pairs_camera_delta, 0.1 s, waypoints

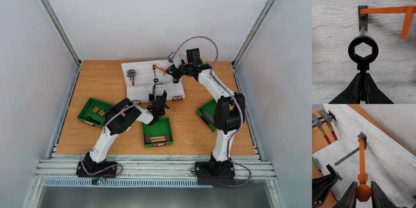R 70 -188 960, -69 -11 72, 56 -71 42, 18. L 0 -111 1017, -12 -85 51, 99 -9 8, 6. Camera 951, 1 -50 -86

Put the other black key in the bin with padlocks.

R: position x=+0 y=-1 z=-1 rotation rx=-0.2 ry=+0.1 rz=+0.0 grip=-1 | L: position x=-39 y=+38 z=-44 rotation rx=-8.5 ry=+3.4 rz=-9.1 grip=-6
